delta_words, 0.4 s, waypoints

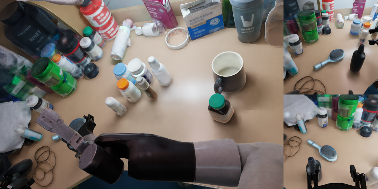R -453 549 234, -68 47 57, 64 1 77, 68. L -668 563 94, 24 57 79, 96 0 -29, 69. Camera 706, -35 81 46, 92 40 0

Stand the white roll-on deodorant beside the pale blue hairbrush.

R right 82 down 29 away 84 cw 18 tipright 1 open 1
